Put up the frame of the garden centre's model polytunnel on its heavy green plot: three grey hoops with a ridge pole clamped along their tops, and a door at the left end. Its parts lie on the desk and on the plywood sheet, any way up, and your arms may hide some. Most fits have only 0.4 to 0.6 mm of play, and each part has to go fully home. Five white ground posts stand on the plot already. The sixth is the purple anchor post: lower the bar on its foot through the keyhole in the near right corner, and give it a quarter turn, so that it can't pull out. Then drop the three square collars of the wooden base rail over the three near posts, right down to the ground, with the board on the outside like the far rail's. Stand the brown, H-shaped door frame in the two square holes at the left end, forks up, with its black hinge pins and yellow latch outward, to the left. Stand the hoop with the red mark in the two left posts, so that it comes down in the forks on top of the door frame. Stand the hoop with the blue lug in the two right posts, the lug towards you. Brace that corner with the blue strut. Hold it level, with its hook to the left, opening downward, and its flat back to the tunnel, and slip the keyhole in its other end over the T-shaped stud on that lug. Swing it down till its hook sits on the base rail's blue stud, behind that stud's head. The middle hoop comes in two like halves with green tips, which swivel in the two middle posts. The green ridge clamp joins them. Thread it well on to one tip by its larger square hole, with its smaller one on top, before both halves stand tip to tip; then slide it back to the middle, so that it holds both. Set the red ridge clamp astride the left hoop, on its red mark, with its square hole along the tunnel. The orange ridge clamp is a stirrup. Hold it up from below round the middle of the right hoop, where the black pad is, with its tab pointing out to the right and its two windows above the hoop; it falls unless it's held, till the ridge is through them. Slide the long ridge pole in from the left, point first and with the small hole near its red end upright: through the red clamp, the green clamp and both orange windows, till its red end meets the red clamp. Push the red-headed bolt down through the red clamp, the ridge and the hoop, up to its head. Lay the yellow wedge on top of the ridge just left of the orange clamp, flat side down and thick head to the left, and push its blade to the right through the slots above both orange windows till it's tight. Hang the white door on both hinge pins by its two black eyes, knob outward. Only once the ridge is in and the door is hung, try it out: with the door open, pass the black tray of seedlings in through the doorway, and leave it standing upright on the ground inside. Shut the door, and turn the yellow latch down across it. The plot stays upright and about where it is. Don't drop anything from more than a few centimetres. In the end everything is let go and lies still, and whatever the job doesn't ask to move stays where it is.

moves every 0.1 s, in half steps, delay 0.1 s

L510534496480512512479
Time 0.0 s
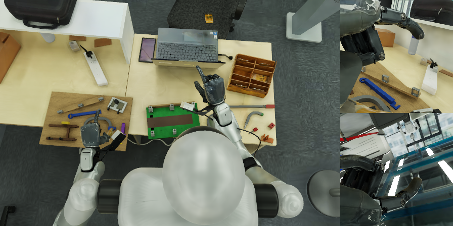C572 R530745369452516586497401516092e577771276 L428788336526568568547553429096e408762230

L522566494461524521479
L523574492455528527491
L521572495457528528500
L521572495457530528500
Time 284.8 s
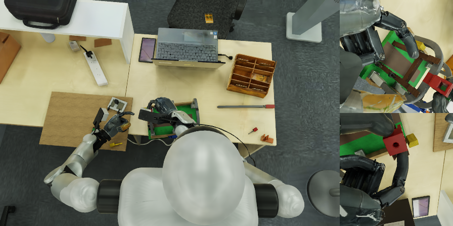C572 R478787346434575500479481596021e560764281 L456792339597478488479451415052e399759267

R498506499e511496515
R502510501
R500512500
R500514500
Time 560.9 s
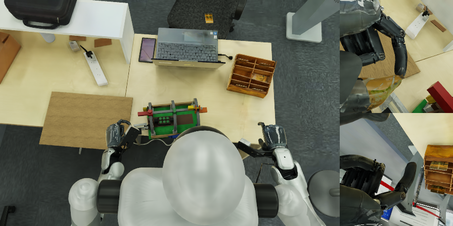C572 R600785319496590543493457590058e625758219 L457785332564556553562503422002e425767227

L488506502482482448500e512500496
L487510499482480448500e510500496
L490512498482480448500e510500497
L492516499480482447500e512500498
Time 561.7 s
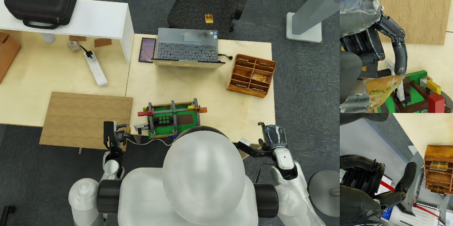C572 R600785319496590543493457590058e625758219 L454790332577515562555435448002e428767225

L507520492479486449500e510500497
L512518492479488451500e510500497
L513518490478488453500e510500497
L515516489480488453500e510500497
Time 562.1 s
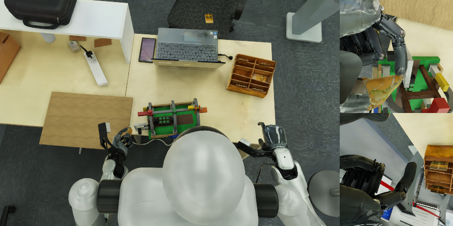C572 R600785319496590543493457590058e625758219 L455794330573498568530411465002e430767225

L517514490481490456500e510500497
L516512491482492458500e510500497
L518508492484494464500e510500497
L518508492485494466500e508500497
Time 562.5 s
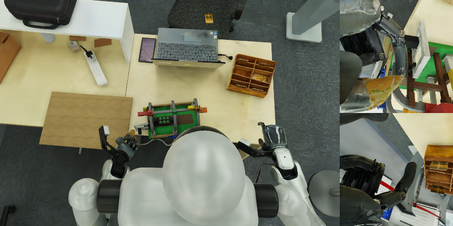C572 R600785319496590543493457590058e625758219 L459797328566485574502402478002e432767224

L516506491487494469500e507500498
L514504491487496473500e505500498
L514504493490496477500e505500498
L512500496492496482500e504500500
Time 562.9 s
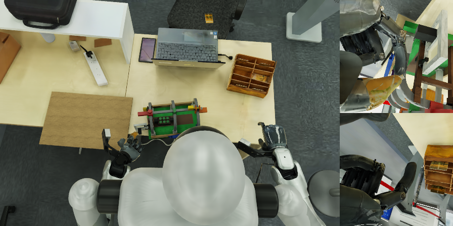C572 R600785319496590543493457590058e625758219 L462798326560479577482402487002e433767224

L508502497494498487500e504500500
L505500498497500492500e504500500
Le502500501
hold
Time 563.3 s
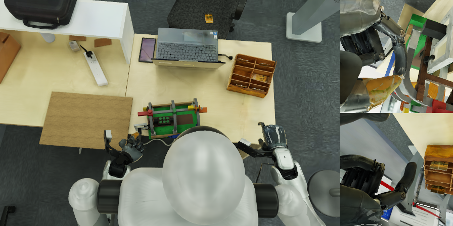C572 R600785319496590543493457590058e625758219 L464798325557477579475404490002e433767224

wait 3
L500538500
L500576500
L499594502
L500590504
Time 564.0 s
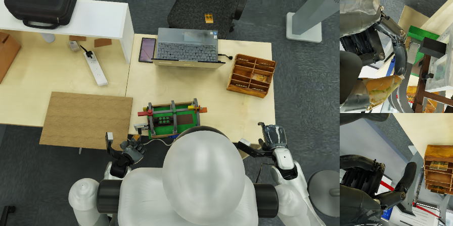C572 R600785319496590543493457590058e625758219 L464808325557477579474404491002e434768225

L500552504
L500514504
L499498504
hold
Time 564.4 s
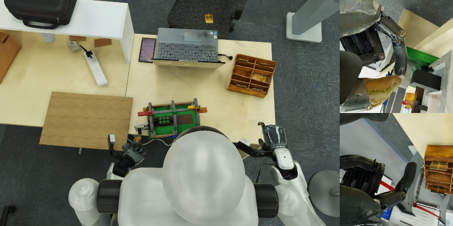C572 R600785319496590543493457590059e625758219 L464817325557477579474404491002e435769229

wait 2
L500498506
L500498511
L502500512
L501500509
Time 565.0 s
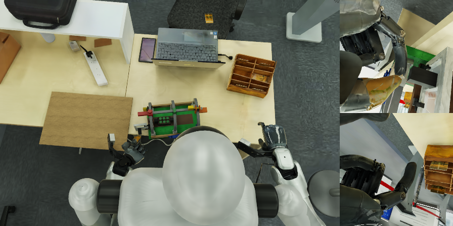C572 R600785319496590543493457590059e625758219 L464816327557477579474404490002e435769230

L497500507
L495500507
L494502509
L495502507
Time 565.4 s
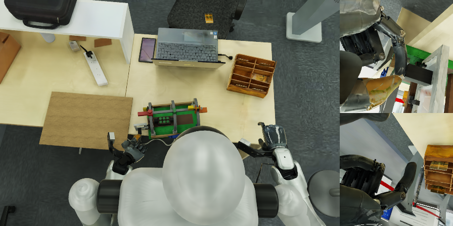C572 R600785319496590543493457590059e625758219 L463816328557477579474404490002e435770231

L495502507
L493502508
L492502510
L493500506
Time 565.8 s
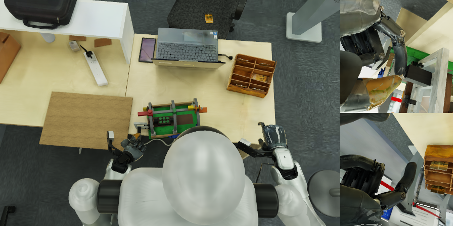C572 R600785319496590543493457590059e625758219 L462816330557477579474404490002e435770232

L495500507
L494502509
L496502511
L497502507
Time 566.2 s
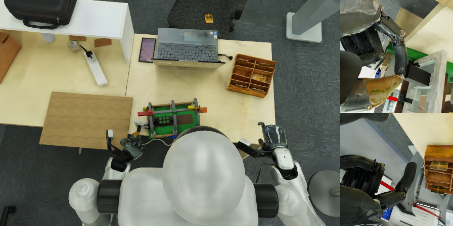C572 R600785319496590543493457590059e625758219 L461816332557477579474404490002e434771234

L497500507
L494502509
L494502510
L496500509
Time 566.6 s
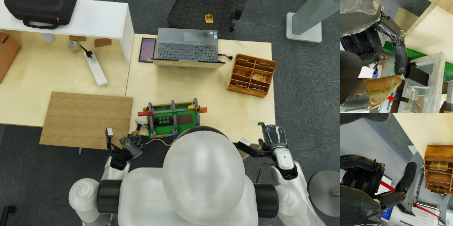C572 R600785319496590543493457590059e625758219 L461816333557477579474404490002e434771235

L497500507
L496502509
L496502511
L498500510
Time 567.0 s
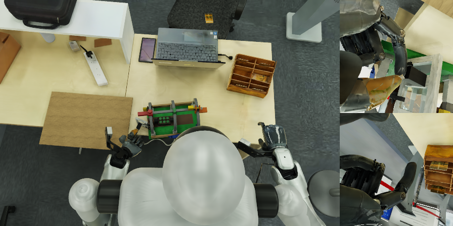C572 R600785319496590543493457590059e625758219 L460816335557477579474404490002e434771237

L499500508
L499502508
L498502510
L499502508
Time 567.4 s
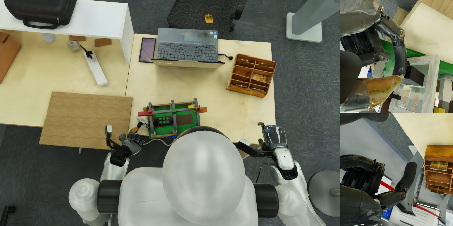C572 R600785319496590543493457590059e625758219 L460816337557477579474404490002e434772238

L499500508
L500502511
L499502513
L501500509
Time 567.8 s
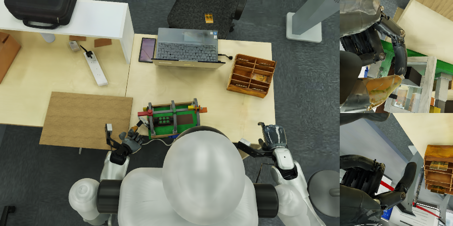C572 R600785319496590543493457590059e625758219 L460816339557477579474404490002e434772240

L501500509
L503502510
L502502512
L502500507
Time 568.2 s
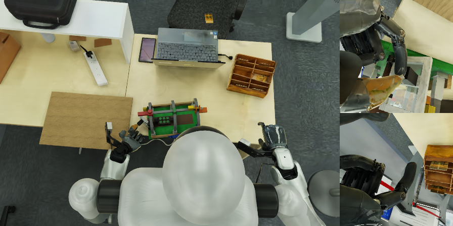C572 R600785319496590543493457590059e625758219 L460816341557477579474404490002e434772242

L503500508
L505500509
L506500511
L506500507
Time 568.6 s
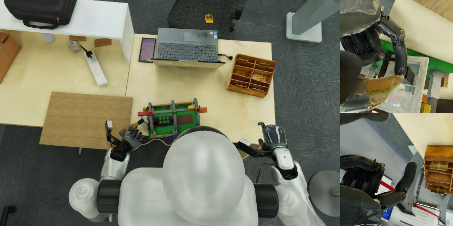C572 R600785319496590543493457590059e625758219 L460816343557477579474404490002e434773244

L506502507
L507502509
L506500511
L505500509
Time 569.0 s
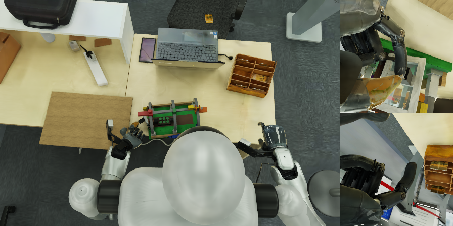C572 R600785319496590543493457590059e625758219 L461816345557477579474404490002e435773246

L506502507
L508502507
L509500510
L506500507
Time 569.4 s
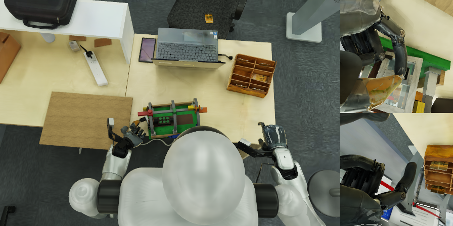C572 R600785319496590543493457590059e625758219 L462816346557477579474404490002e435773247

L506500507
L508502507
L509500510
L506500507
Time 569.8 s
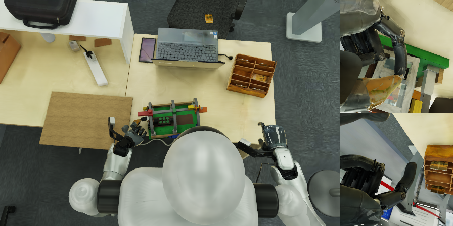C572 R600785319496590543493457590059e625758219 L463816348557477579474404490002e436773249

L506500507
L509502506
L512502509
L509502506
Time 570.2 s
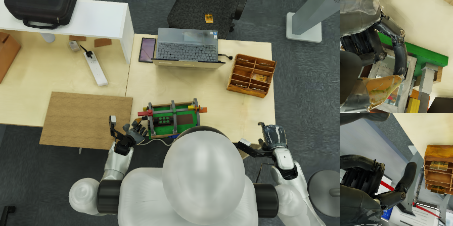C572 R600785319496590543493457590059e625758219 L464816349557477579474404490002e437774250

L507500505
L507500503
L509500504
L509500504
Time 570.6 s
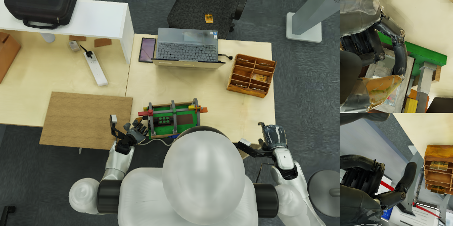C572 R600785319496590543493457590059e625758219 L465817350556477579474404490002e437774251

L500500500
L500500500
hold
hold
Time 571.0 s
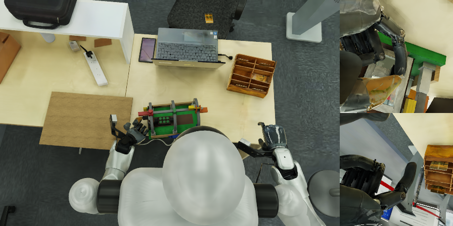C572 R600785319496590543493457590059e625758219 L465817350557477579475404490002e437774251

hold
L490492494
L479486487
L456460470514508514540
L441436453528518528540
